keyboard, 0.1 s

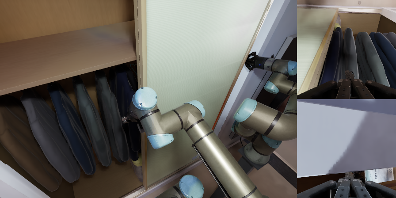R 660 592 1034, -44 30 84, 14 95 -27, 0. L -79 621 517, -24 87 44, -88 0 -47, 0. Camera 2063, 0 69 73, 100 0 0

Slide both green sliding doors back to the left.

R> a4 s2 x1 L> x1
